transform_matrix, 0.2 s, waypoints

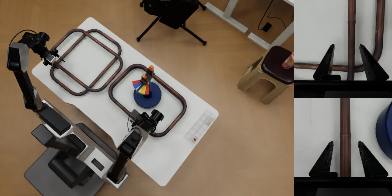R 325 -203 43, 3 71 -70, 100 -5 0, 51. L 291 383 98, 14 -59 -79, -98 0 -17, 52. Camera 120 -469 1435, 24 19 -95, 62 -78 0
right matrix: 0.040 0.999 0.034 0.325 0.703 -0.052 0.709 -0.203 0.710 -0.005 -0.705 0.043; gripper: 0.051
left matrix: -0.105 -0.985 0.139 0.291 -0.805 0.002 -0.593 0.383 0.583 -0.174 -0.793 0.098; gripper: 0.052

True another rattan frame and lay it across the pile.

right matrix: 0.040 0.999 0.031 0.326 0.705 -0.050 0.707 -0.193 0.708 -0.006 -0.706 0.032; gripper: 0.052
left matrix: -0.142 -0.976 0.166 0.294 -0.793 0.012 -0.609 0.346 0.592 -0.219 -0.776 0.112
